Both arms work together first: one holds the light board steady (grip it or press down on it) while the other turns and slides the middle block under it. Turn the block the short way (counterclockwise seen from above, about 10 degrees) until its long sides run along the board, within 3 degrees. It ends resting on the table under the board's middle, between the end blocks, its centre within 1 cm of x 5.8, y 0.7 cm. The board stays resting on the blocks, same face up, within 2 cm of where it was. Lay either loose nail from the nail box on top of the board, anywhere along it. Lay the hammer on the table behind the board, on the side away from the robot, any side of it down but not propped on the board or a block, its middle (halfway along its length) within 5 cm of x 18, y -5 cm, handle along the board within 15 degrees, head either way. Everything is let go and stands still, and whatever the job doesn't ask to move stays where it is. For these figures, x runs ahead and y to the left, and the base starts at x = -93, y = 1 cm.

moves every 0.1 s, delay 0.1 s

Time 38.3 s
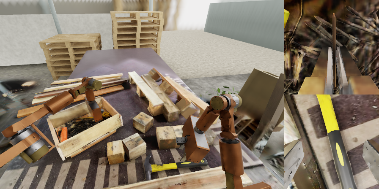C533 R542635338477597504515499599050e579633292 L428653405500600500556500417002e395591329 E500533

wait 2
L500489499
L500478498
L500465498
L501455498
L501462499
L500472499
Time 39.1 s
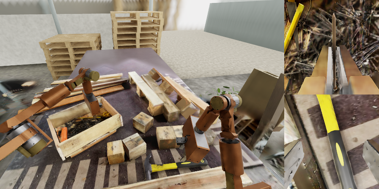C533 R542635338477597504515499599050e579633292 L428638404499600500556500417002e393586330 E500533

L500486500
L500497501
hold
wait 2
L504491491500501500498
L508482482500503500498
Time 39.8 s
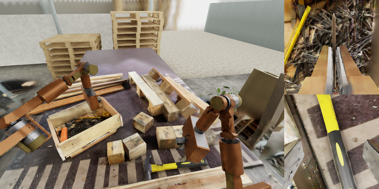C533 R542635338477597504515499599050e579633292 L428631403500600500556501417002e392583331 E500533

L515481467500505500498
L520481455500506500498
L522491449500507500498
L524499446500507500498
L525503445500506500498
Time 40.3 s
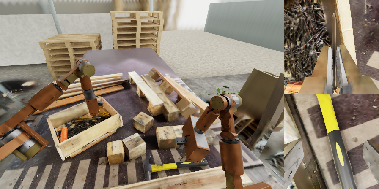C533 R542635338477597504515499599050e579633292 L438623382500600501547501412002e389591328 E500533

L525503445500506499498
L526503445499507499498e517529486
L526504446499507500498e523528486
L528505445500507500498
L528506445500507500498
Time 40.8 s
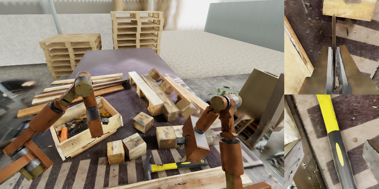C533 R542635338477597504515499599050e579633292 L452624352500600500537500407002e396606321 E500533

L528506446500507500498
L528505446500507499498
L527505446500507499498
L528506445500507500498
L528505446500507500498
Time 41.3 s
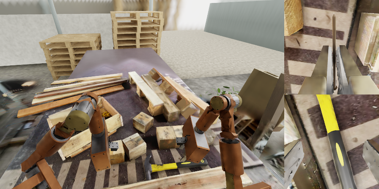C533 R542635338477597504515499599050e579633292 L466627322501600501525500403002e410616313 E500533

L527505448499507500498
L521512460499505500498e514506490
L515518471e500505495
L507519484
L503519491
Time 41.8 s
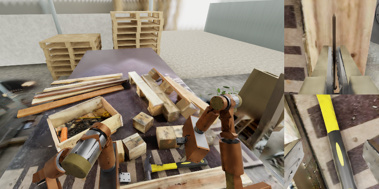C533 R542635338477597504515499599050e579633292 L477633301501600500517500401002e420621306 E500533

L501516496
L501513499
L500507500e493499503
Le495497505
hold
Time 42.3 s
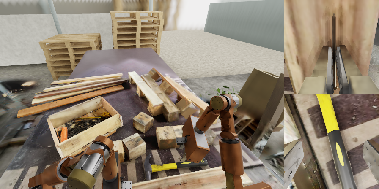C533 R542635338477597504515499599050e579633292 L478640299501600499517499401002e416624304 E500533

hold
hold
L500500500500500500520
L500500500500500500520
L500500500500500500506
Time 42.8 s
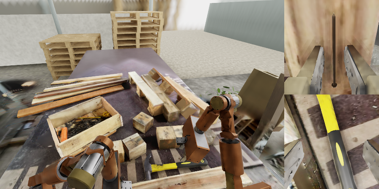C533 R542635338477597504515499599050e579633292 L478640299500600499517499401018e416623304 E500533

hold
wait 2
L500489500
L499478500
L492467498
L484461497
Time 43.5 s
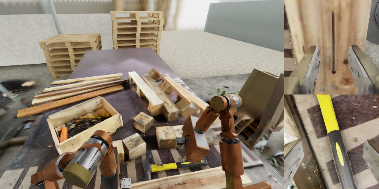C533 R542635338477597504515499599050e579633292 L477633298500600499517499402022e419621306 E500533

L485468497e500478519
L487477497e491477523
L492489500
L499498501
hold
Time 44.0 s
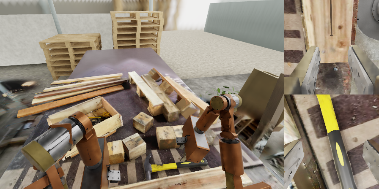C533 R542635338477597504515499599050e579633292 L471620297501600500517500401022e420613313 E500533

hold
hold
hold
hold
hold
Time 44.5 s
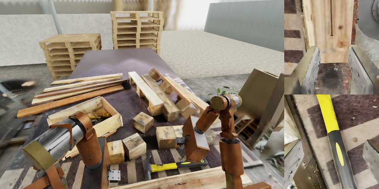C533 R542635338477597504515499599050e579633292 L471620297501600500517500401022e420613313 E500533

hold
hold
hold
hold
hold
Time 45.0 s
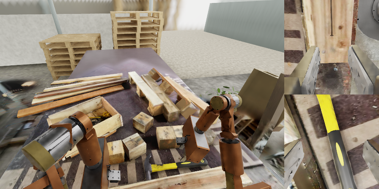C533 R542635338477597504515499599050e579633292 L471620297501600500517500401022e420613313 E500533

hold
hold
hold
hold
hold
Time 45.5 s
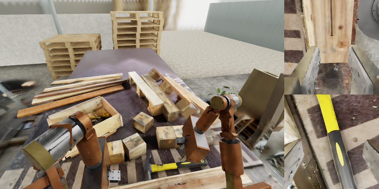C533 R542635338477597504515499599050e579633292 L471620297501600500517500401022e420613313 E500533

done
